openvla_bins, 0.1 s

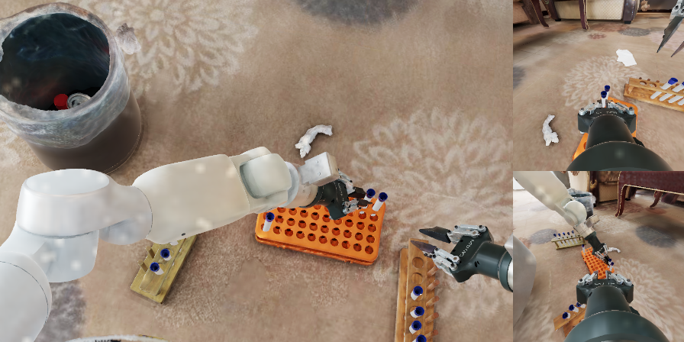R 268 109 1045, -54 -15 83, 65 -71 29, 24. L 211 56 1212, 70 15 70, 18 91 -37, 12. Camera 1212, 0 -38 -92

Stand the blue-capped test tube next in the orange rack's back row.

128 128 128 128 128 128 64 128 128 128 128 128 128 0
